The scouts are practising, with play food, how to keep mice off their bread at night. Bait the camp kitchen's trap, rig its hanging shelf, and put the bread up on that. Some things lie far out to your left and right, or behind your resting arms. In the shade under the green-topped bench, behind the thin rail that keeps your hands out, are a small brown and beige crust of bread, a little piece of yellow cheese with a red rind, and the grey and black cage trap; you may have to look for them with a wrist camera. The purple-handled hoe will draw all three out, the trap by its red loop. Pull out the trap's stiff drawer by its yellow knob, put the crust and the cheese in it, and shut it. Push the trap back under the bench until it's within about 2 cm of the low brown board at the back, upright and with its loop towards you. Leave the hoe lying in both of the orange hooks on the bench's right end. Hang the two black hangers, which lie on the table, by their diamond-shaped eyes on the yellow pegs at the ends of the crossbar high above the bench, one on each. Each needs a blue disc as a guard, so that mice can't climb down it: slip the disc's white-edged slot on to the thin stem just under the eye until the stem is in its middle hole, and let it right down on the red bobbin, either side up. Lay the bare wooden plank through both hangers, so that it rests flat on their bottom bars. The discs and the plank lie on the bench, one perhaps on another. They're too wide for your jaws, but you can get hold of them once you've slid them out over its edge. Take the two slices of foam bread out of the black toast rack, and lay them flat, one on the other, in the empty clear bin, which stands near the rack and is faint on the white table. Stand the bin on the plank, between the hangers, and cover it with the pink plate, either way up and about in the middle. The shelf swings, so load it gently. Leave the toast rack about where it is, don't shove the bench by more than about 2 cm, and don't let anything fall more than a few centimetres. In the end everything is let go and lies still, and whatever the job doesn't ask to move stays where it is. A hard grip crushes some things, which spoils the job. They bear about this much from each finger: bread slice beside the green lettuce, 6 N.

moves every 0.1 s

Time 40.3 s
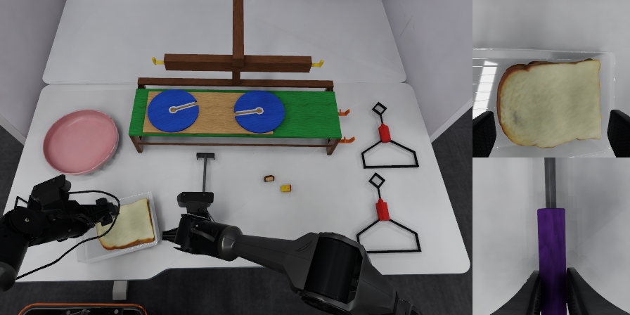C564 R480705297498598520600502497018 L426682302521590538592469525080

hold
hold
hold
R500500510
R500499518
R500499530
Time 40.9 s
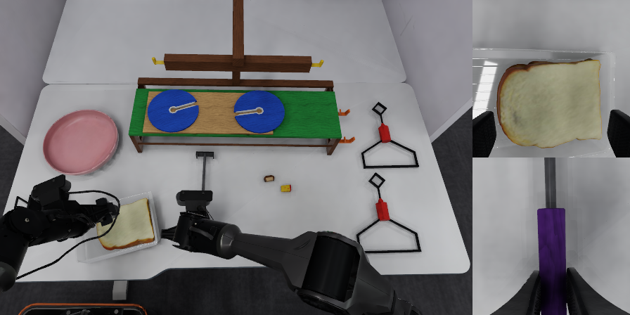C564 R480705299498598520600502497018 L426682302521590538592469525080

R502498540501500500490
R502498545502500500490
R502498544502500500490
R502497542502500500490
R502497542503500500490
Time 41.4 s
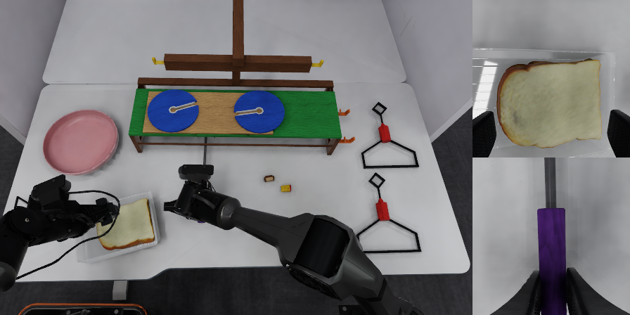C564 R480705314498598522600503497018 L426682302521590538592469525080

R502497539
R502498537
R503498530
R503499525
R502499515
